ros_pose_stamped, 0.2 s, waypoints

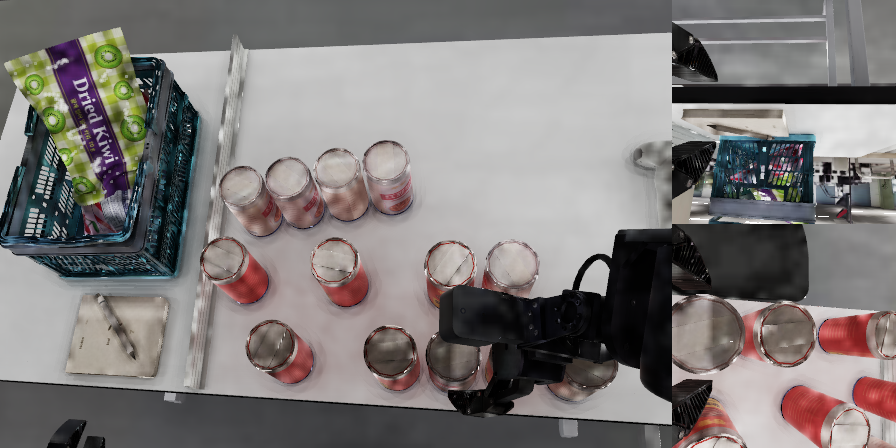R 280 -224 97, 2 53 -85, 100 -5 -1, 79. L 183 289 32, 95 -4 -31, 31 -2 95, 54. Camera 145 -206 866, 38 16 -91, 3 -99 -16
right_pose: {position: {x: 0.2797, y: -0.2240, z: 0.0970}, orientation: {x: -0.698, y: -0.661, z: -0.197, w: 0.192}}
right_gripper: {position: 0.0792}
left_pose: {position: {x: 0.1835, y: 0.2891, z: 0.0323}, orientation: {x: 0.585, y: 0.557, z: 0.409, w: 0.424}}
left_gripper: {position: 0.0540}

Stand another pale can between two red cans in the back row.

right_pose: {position: {x: 0.2834, y: -0.2283, z: 0.1412}, orientation: {x: -0.697, y: -0.662, z: -0.199, w: 0.192}}
right_gripper: {position: 0.0799}
left_pose: {position: {x: 0.1832, y: 0.2891, z: 0.0321}, orientation: {x: 0.585, y: 0.557, z: 0.410, w: 0.424}}
left_gripper: {position: 0.0548}
